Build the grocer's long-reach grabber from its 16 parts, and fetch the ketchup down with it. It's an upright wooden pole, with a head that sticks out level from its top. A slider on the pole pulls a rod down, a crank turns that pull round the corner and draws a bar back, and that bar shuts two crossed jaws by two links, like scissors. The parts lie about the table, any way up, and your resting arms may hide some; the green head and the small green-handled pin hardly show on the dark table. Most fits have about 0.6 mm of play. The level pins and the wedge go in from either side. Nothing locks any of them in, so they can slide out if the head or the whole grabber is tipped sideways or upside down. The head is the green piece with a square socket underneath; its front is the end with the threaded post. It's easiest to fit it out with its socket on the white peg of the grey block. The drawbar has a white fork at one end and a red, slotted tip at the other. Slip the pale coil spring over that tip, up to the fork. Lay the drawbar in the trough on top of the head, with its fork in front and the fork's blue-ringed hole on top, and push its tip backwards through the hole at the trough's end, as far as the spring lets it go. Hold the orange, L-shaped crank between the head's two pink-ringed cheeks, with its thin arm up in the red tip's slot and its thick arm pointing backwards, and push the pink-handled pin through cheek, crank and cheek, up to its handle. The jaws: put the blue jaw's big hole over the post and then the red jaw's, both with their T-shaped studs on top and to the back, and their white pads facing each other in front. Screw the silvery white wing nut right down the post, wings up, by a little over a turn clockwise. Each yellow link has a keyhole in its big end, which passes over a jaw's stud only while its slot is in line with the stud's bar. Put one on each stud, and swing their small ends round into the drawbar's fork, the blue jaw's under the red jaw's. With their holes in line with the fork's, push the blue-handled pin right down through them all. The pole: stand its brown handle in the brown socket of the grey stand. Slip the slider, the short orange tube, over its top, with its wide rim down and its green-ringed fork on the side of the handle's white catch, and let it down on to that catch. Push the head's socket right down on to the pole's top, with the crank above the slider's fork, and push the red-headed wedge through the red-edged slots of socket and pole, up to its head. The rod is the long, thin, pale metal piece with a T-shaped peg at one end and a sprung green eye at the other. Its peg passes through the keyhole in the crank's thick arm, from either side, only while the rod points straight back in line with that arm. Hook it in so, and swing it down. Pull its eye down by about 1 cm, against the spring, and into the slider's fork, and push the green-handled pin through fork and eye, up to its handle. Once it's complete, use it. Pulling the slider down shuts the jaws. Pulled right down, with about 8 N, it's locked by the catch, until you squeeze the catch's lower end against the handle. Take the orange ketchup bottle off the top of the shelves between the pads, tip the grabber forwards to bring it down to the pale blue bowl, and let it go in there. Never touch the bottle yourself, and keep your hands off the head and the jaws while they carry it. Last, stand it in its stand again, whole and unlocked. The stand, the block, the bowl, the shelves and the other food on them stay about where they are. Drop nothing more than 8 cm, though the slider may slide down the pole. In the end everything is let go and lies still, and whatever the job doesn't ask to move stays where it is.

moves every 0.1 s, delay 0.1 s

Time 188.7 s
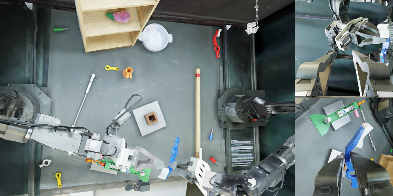C574 R559649206435576504440446559008 L544623214597492476506599489031

R481430518500497522492 L501499544474490481500
R486433517501497521492 L496502537480492484500
R489435518501497520492 L495503530486494487500
R492445515501498517492 L497507517493496494500
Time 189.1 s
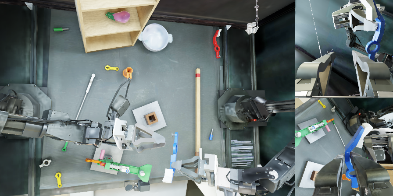C574 R551625213417555501454430555008 L545618231592461497534583457031

R495453512501498514492 L500510508498498499500
R497471507501499509492 L501512502
R499484502500500505492 L502513501
R499492499 L502513500502499502500
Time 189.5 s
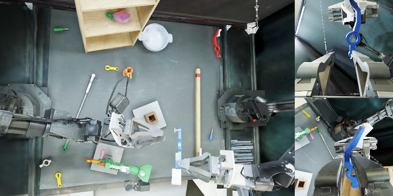C574 R549612217410544501463424553008 L544617234590456501540579453031

R500494499 L501512500
R500495498 L502512500
R500496498 L502512500502500503500
R500496498 L502513500502500503500
